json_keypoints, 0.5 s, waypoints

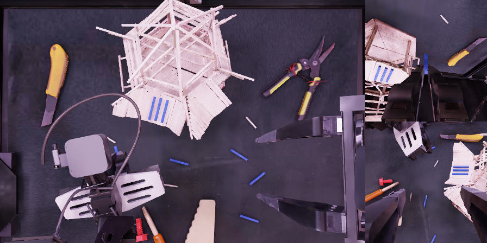R 98 -100 350, -3 85 -52, 100 -1 -7, 57. L 94 113 174, 53 14 -84, -24 97 1, 3. Camera 146 -8 698, 2 1 -100, -1 -100 -1
{"right": {"points": [101.2, -202.1, 413.3, 59.3, -99.8, 353.0, 135.7, -100.2, 347.8]}, "left": {"points": [30.9, 96.2, 274.1, 91.6, 124.2, 173.8, 97.2, 101.7, 173.6]}}

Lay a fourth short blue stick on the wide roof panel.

{"right": {"points": [101.0, -202.3, 413.1, 58.8, -100.0, 352.8, 135.7, -100.4, 347.5]}, "left": {"points": [102.2, 91.7, 281.9, 180.2, 79.4, 190.8, 174.4, 59.0, 191.1]}}
